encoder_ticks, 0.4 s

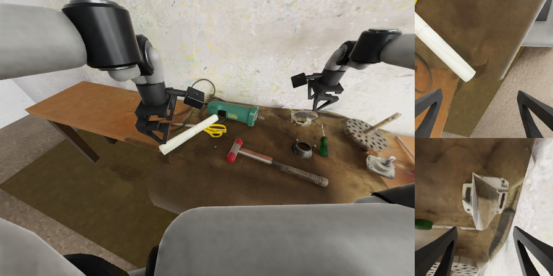R joints 38 129 69 -108 33 34 -78, 536 -335 97, 12 -4 -99, 98 -18 12, 67. L joints -87 80 -69 -142 11 52 -78, 356 179 153, 3 0 -100, -100 1 -3, 89. Torso joints 200. Base. Camera 62 61 411, 70 2 -72, -1 -100 -3
2485,3511,2831,816,2423,2434,1157,67,1058,2959,1259,431,2174,2638,1161,89,200,0,0,2048

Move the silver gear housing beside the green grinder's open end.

2532,3583,2832,867,2462,2438,1199,69,1058,2959,1259,431,2174,2638,1161,89,200,0,0,2048
